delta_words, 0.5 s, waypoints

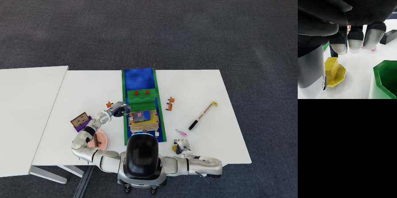R 185 1092 316, -21 98 -1, 4 0 -100, 42, tips -15 -70 126, -15 -125 125, -1 -83 78, 13 -85 73, 29 -88 66. L -91 942 473, 88 43 -22, 39 -36 85, 0, tips 24 85 127, 20 97 126, 19 80 82, 32 83 74, 44 86 63. Camera 1119, 2 86 51, 100 -2 0

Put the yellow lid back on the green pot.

R right 0 close 2i500500500 L left 27 down 65 away 4 tipnear 20 ccw 28 tipright 19t500500500i500500500
